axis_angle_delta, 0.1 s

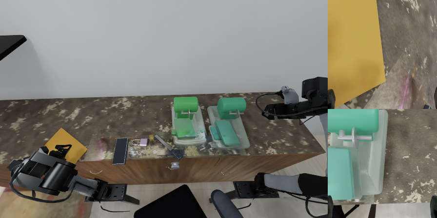R 275 -451 317, 50 -3 -87, -1 -100 3, 98. L 188 649 94, 74 -3 -67, 57 -49 66, 97. Camera -91 69 838, 62 1 -79, -2 -100 -3

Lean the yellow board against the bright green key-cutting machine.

right position: 0.0 0.0 0.0; rotation: -0.17 -0.93 -0.32 0.1
left position: -2.0 0.5 -0.8; rotation: -0.57 -0.17 0.81 14.9; gripper: 9.8
